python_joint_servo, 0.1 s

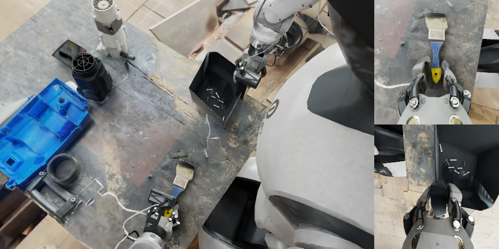R joints -83 8 46 -123 -58 -31 17, 213 -301 124, 6 39 -92, 100 -8 3, 39. L joints 64 -40 -25 -83 78 -36 12, 273 142 23, 5 -77 -63, -100 -7 1, 24. Camera 165 254 984, 17 -37 -92, -91 -41 0
right.servo_j([-1.456, 0.134, 0.799, -2.152, -1.011, -0.533, 0.290])
right.gripper.move(0.039)
left.servo_j([1.110, -0.697, -0.428, -1.450, 1.370, -0.633, 0.206])
left.gripper.move(0.024)

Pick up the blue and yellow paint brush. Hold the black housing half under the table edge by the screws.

right.servo_j([-1.424, -0.075, 0.860, -2.195, -0.926, -0.541, 0.565])
right.gripper.move(0.000)
left.servo_j([1.109, -0.696, -0.428, -1.450, 1.369, -0.633, 0.206])
left.gripper.move(0.000)
